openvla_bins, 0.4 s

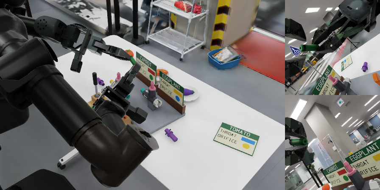R -25 -112 1106, 35 -65 67, -53 45 72, 18. L -50 -147 1113, 94 33 -11, 9 9 99, 35. Camera 890, 1 -77 -64

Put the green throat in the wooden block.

128 128 128 128 128 128 0 130 127 128 128 128 127 0
